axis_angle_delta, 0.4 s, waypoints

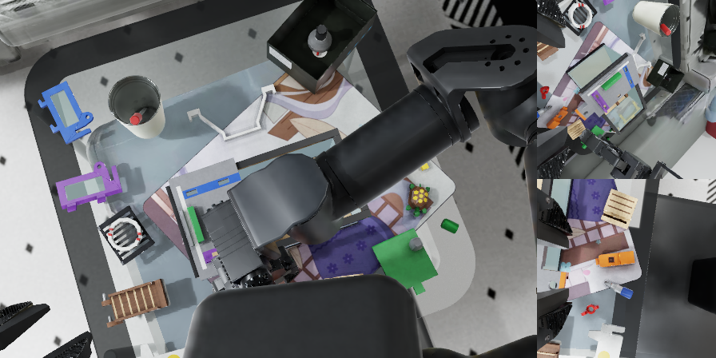R 182 10 171, -19 -5 -98, -14 99 -2, 45. L 225 257 265, 34 -78 -52, -63 -60 49, 82. Camera 130 16 1174, 20 -7 -98, -33 -94 0

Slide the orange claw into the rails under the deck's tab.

right position: -6.6 -3.3 -11.9; rotation: -0.07 0.86 0.51 14.1; gripper: 4.6
left position: 0.0 0.0 0.0
